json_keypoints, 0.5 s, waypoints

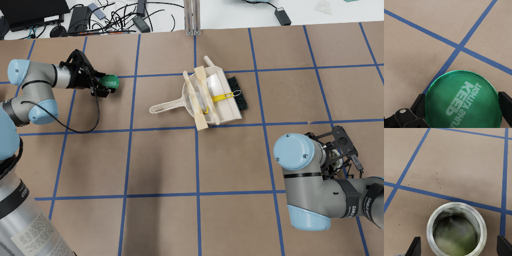R 392 -387 89, 17 -60 -79, -96 -26 0, 88. L 738 330 35, 35 -54 -76, -83 -55 1, 84. Camera 178 -17 824, 41 4 -91, -2 -100 -5
{"right": {"points": [372.1, -315.9, 182.8, 443.9, -373.3, 88.7, 340.1, -401.6, 88.3]}, "left": {"points": [696.0, 394.5, 126.3, 694.8, 300.8, 34.9, 781.9, 358.2, 34.4]}}

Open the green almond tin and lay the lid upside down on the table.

{"right": {"points": [372.1, -315.8, 182.6, 443.9, -373.1, 88.6, 340.1, -401.4, 88.1]}, "left": {"points": [696.2, 394.5, 100.9, 711.6, 311.9, 9.4, 765.1, 347.2, 9.0]}}
